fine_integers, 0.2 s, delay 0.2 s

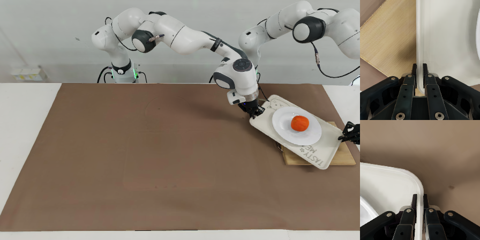R 444 335 69, 2 40 -92, -64 -70 -32, 11. L 577 726 73, -22 -22 -95, -64 -71 31, 11. Camera 1059 -44 887, -58 1 -81, 0 100 1
44432,33503,6856,-25775,9355,1739,1082,57660,72558,7294,26562,-10238,-1761,1131

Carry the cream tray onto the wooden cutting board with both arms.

44528,33290,7083,-25694,9349,1689,19,57532,71769,7155,26342,-10261,-1820,21
